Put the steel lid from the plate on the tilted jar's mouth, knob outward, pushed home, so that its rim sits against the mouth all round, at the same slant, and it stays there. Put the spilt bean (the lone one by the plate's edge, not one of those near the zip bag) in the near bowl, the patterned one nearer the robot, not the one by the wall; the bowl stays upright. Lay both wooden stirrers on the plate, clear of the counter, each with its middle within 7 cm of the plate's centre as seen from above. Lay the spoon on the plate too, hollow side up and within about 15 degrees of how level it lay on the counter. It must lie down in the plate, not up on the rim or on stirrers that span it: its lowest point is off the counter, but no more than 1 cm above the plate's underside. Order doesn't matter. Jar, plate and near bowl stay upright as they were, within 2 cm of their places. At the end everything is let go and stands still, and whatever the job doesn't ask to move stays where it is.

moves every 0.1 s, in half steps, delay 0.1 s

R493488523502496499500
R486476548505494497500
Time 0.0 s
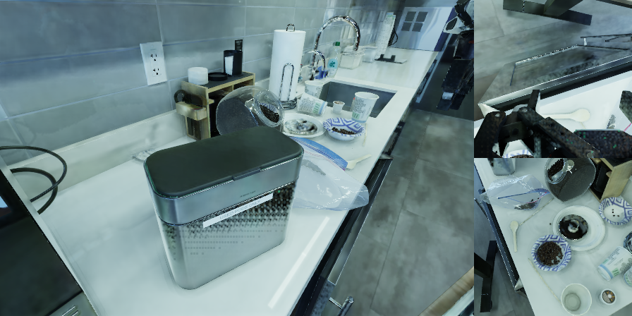C533 R627549379490598480420481443089e653452278

R473456588509488495500
R463442619512482493500
R455434645512478493500
R453430657512478493500
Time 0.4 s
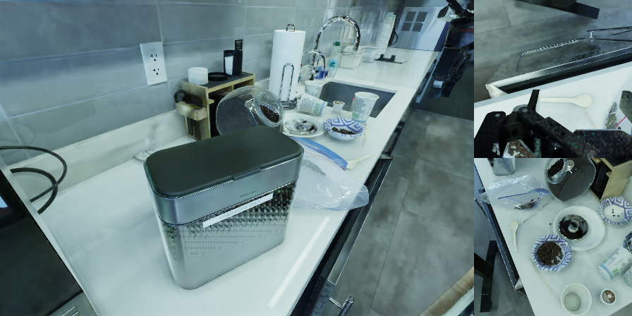C533 R624543389493599486422485439089e651450284

R452430663512476493500
R451430665512476493500
R451430661512478493500
R450430657510478494500
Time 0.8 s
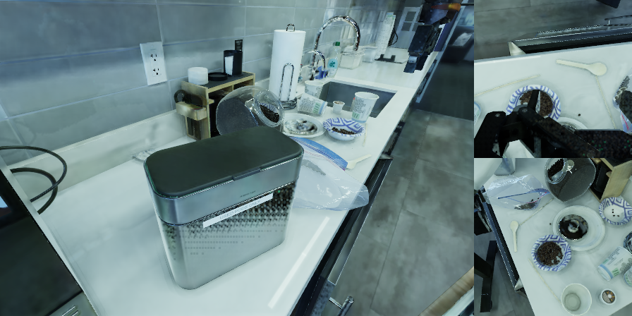C533 R618533411497600494429494430089e644448298

R455438633509482495500
R462446613505484497500
R473464573501488497500
R482478541497492499500
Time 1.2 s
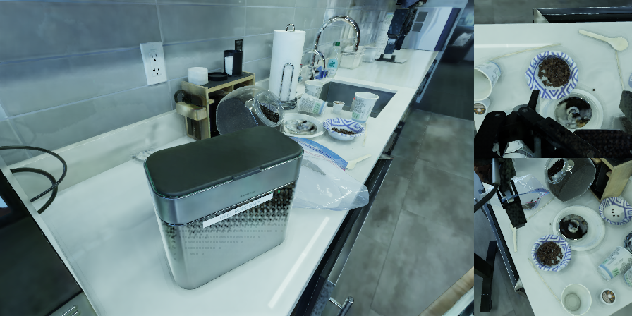C533 R612525430500600501435501424089e638449311

R488486519496494500500
R491490508
R492490502
R494490501
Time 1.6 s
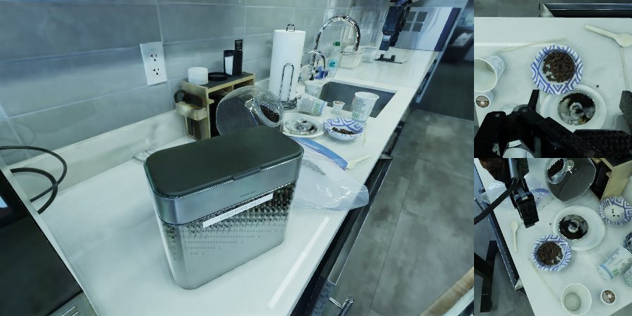C533 R611524433501600501436502423089e635450315

R494492501
R497496502
hold
hold
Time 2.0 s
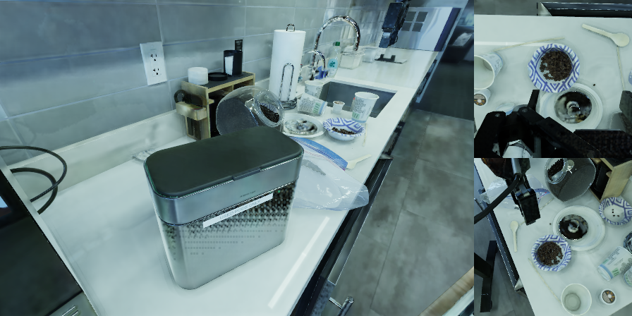C533 R610522433500600500437500422089e635450316

hold
hold
hold
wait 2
R483520507499500498481
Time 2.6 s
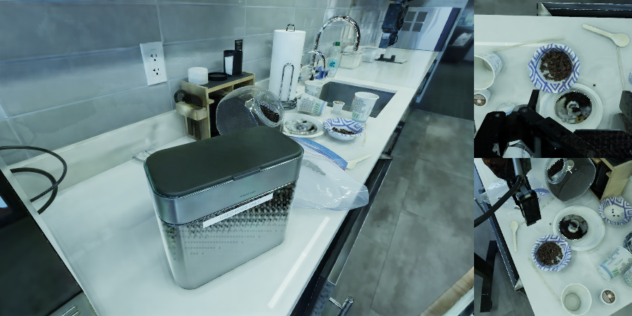C533 R610523434501600499437500422089e634451317

R469540514497498495481
R443574529495496491482
R421600544493496488492
R405618556492496486500
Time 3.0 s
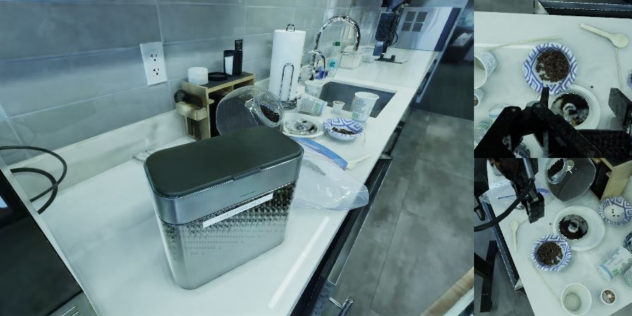C533 R606528434503600497439499421069e632452320

R398628564491498484500
R397630570493498483500
R396630572493498483500
R397628574493498483500
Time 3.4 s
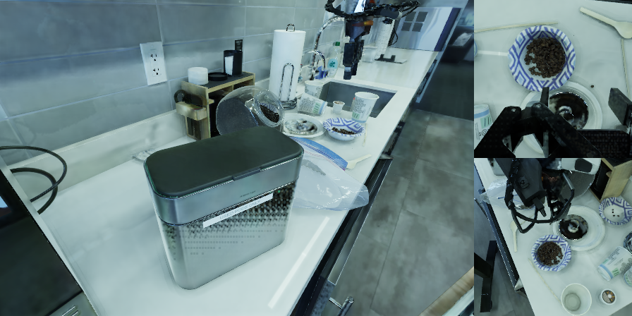C533 R591547440511599490443498418069e621459334

R397626574493498483500
R401620569493498483500
R407614566493498483500
R423594559494500485500
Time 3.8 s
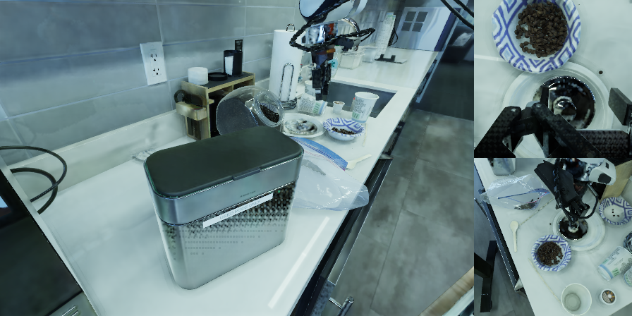C533 R576566448519597486446499416069e608474348

R438578552496500489500
R464546542499502491500
R481520532501504495500
R495502524502506496500
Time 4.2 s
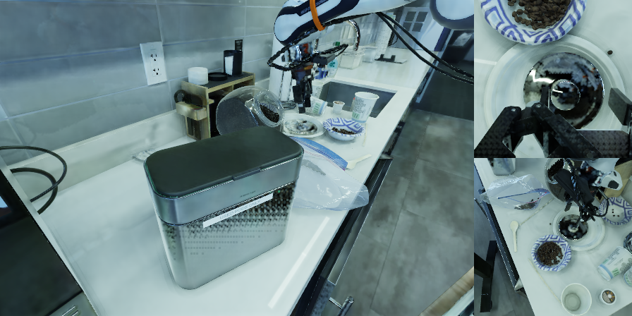C533 R566578452525596484449498414069e600489357

R503494517502508499500
R507494512502508499500
R509498511502508499500
R508502509
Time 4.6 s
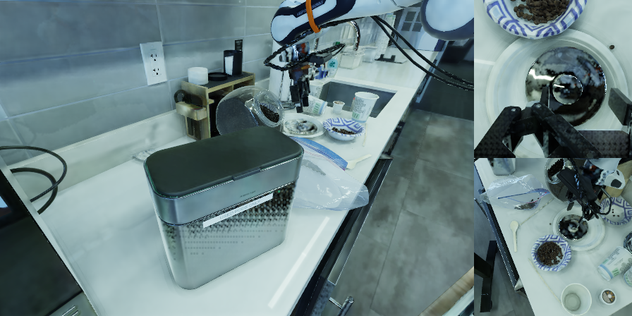C533 R565578454525595484448499414069e600492359

R506504506
R502504503
hold
hold
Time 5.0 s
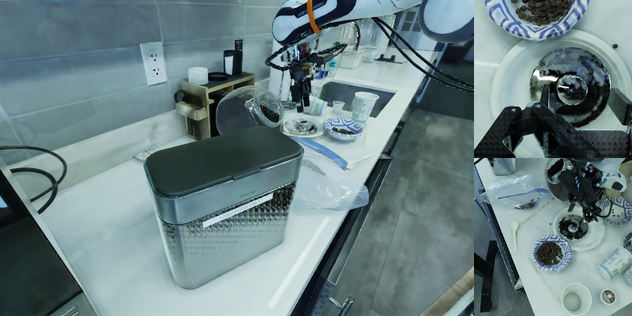C533 R566578455525596483446499416069e600493360

hold
hold
hold
hold
